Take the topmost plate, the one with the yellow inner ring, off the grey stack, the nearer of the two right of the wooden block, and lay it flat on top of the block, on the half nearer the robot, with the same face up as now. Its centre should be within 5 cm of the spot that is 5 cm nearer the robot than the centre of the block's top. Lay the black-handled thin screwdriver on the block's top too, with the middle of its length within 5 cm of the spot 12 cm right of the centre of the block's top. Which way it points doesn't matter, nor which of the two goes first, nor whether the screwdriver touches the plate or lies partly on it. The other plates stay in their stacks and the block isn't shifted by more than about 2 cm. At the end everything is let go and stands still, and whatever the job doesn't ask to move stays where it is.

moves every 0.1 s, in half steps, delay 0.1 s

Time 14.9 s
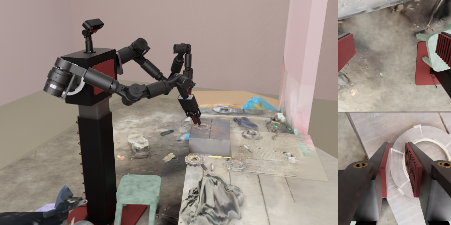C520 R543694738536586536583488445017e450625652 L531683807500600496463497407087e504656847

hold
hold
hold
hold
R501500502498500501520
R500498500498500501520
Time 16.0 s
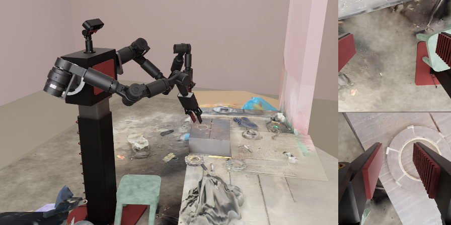C520 R543688734538586534577491437035e451624649 L531683807500600496463497407087e504656847

R505444423504534500500
R505446421504536500500
R505444423504536500500
R503466456500520500500e505488474
R503488486
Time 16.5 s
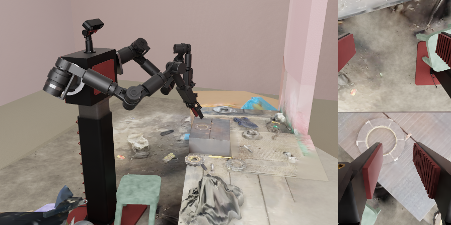C520 R543674716546585525554495416035e452625638 L531683807500600496463497407087e504656847

hold
hold
hold
R505500496500502500500e500502500
R514502486503512501500e499504503
R527504469507526502500e496508508
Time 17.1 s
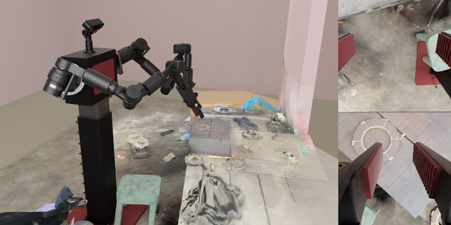C520 R544673715547585523552495414035e452624637 L531683807500600496463497407087e504656847

R537510452510540503500e496512512
R544516434511550507500e496512518
R546522423514558508500e494514524
R543532409514566508500e492516524
R532544398514570508500e492518524
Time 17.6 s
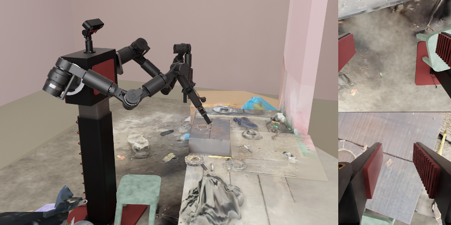C520 R555677699551586510509506401035e451627641 L531683807500600496463497407087e504656847

R520552390514574508500e490520525
R508562386512574510500e490518525
R494568387511574511500e491516527
R478572391508572510500e490518525
R466574398505568509500e489520521
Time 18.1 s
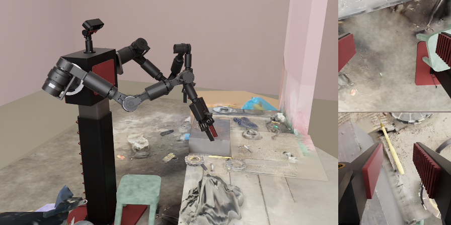C520 R558691669543589487443516419035e449631647 L531683807500600496463497407087e504656847

R457572407503564507500e488518519
R453566420500556506500e490516519
R451558433500546506500e491514516
R455548449500538504500e492512514
R464536462500528504500e495506510
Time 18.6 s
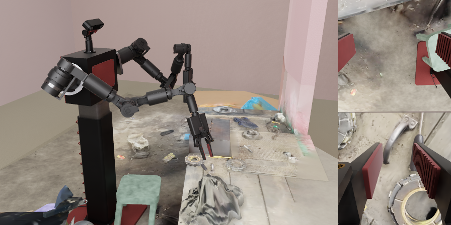C520 R548707648527591470410514460035e447635651 L531683807500600496463497407087e504656847

R480520480499514503500e498502507
R492508495e499500503
hold
hold
hold
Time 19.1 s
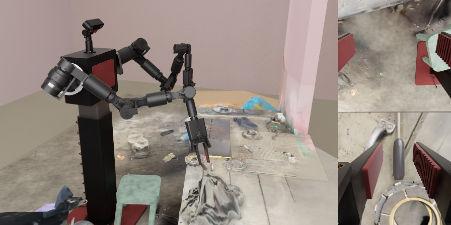C520 R544711644523591467406512469035e446636653 L531683807500600496463497407087e504656847

hold
R500512500e503496501
R502536499e501498502
R502544499e501498502
R500526500e503496501
R500506500
hold
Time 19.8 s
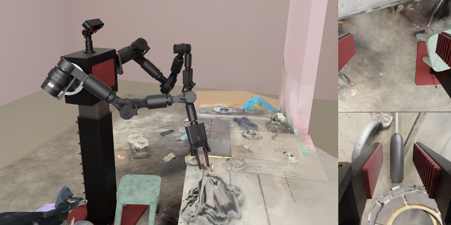C520 R544717643522592467406512469035e446636653 L531683807500600496463497407087e504656847

hold
hold
R500500500500500500465
R499500498500500500465
R500500500500500500476
R500500500500500500486
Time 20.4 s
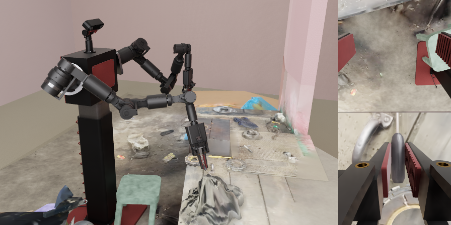C520 R544717643522592467406512469015e446636653 L531683807500600496463497407087e504656847

R500500500500500500486
R500500500500500500486
R500488500
R500476500
R501444508500484500490
R502416516500468500490
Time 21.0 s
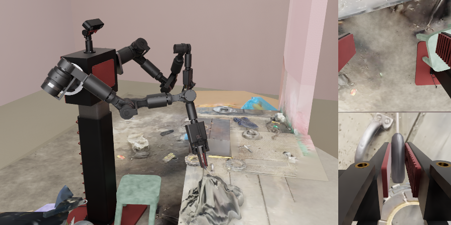C520 R543714644523592467407511466015e446636652 L531683807500600496463497407087e504656847

R505418541501466497490
R504430561501466497490e503500484
R503438576500464500490e508490486
R505438575500462500490
R506438579500462500490
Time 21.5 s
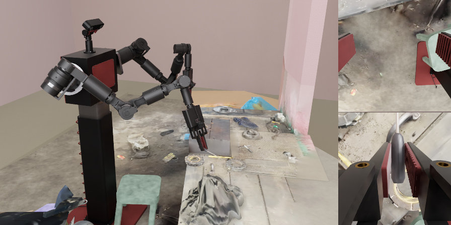C520 R544695658532592477422511438015e445638650 L531683807500600496463497407087e504656847

R506440579499464498490
R504440580501464497490
R502440580502462499490e515468501
R503464548502478499490e513476495
R502486512
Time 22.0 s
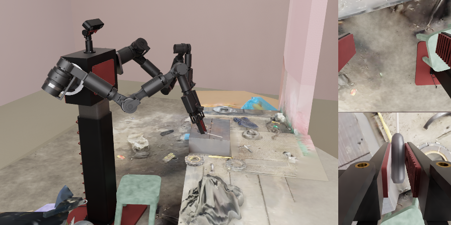C520 R545681677538592489447512416015e448633652 L531683807500600496463497407087e504656847

hold
hold
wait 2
R508514531500494500490e497496525
R515546601500476500490e481496574
R506572664501462502490e466494609
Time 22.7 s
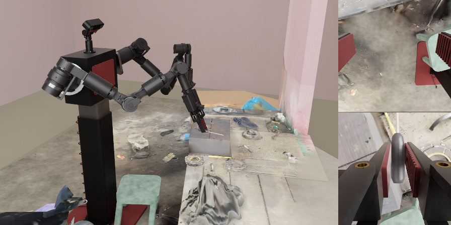C520 R547682682539591491452512413015e447631654 L531683807500600496463497407087e504656847

R491564651501466502490e469492593
R486530578501484502490e482496543
R494508519
hold
hold
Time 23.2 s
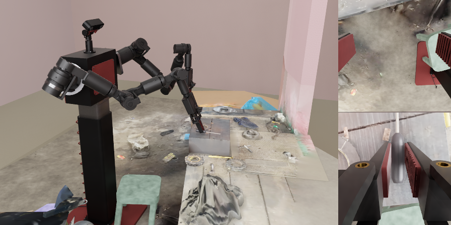C520 R546692704539592498468512406015e443630668 L531683807500600496463497407087e504656847

hold
R501500502
R502502499
R500504500
R500506500e513500472
R500506500e514498465
R504504492
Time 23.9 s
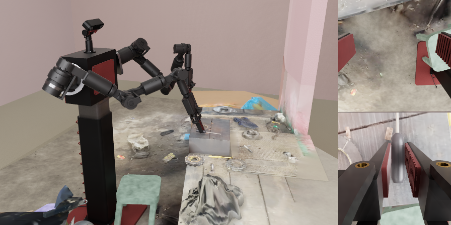C520 R546693705539592499468513406015e444630666 L531683807500600496463497407087e504656847

R501504497
R500506500
R501506502e509496479
Re509496479
R502500495
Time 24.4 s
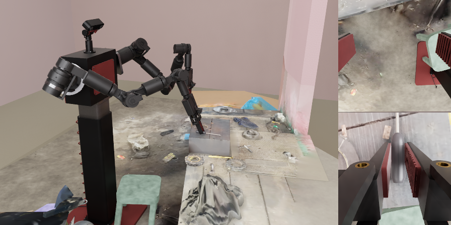C520 R546694705539592499468512406015e445629663 L531683807500600496463497407087e504656847

hold
hold
hold
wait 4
R500498500500500500526
R500498500500500500526
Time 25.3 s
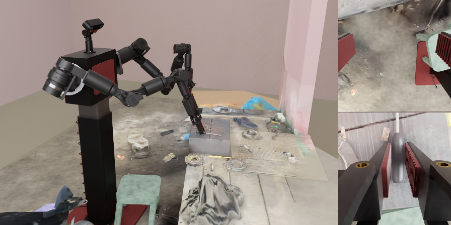C520 R546694704539592498468512406016e446629662 L531683807500600496463497407087e504656847

R496484500500500500523
R489470500500500500506e509494479
R469440492e510502464
R452416480
R441414475
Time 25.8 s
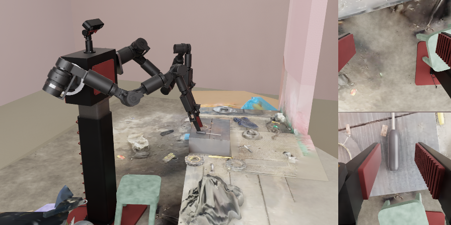C520 R542685703539592498468512406040e447629658 L531683807500600496463497407087e504656847

R434420472
R459454481e505506468
R489486493e506498481
hold
hold
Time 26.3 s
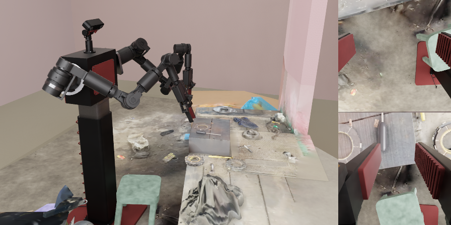C520 R532673699539592498468512406040e448630652 L531683807500600496463497407087e504656847

hold
hold
hold
hold
hold
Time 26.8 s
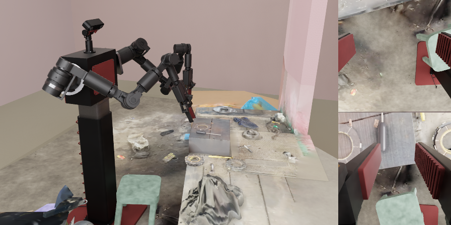C520 R532673699540592498468512406040e448630652 L531683807500600496463497407087e504656847

hold
hold
hold
hold
hold
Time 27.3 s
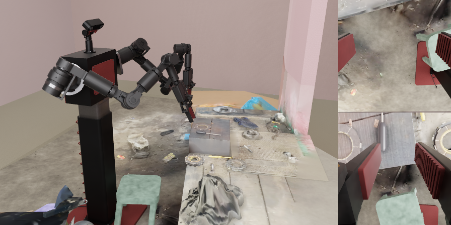C520 R532673699540592498468512406040e448630652 L531683807500600496463497407087e504656847

hold
hold
hold
hold
hold
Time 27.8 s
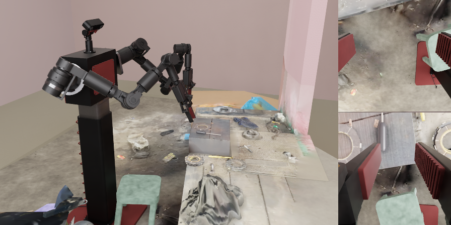C520 R532673699540592498468512406040e448630652 L531683807500600496463497407087e504656847

done
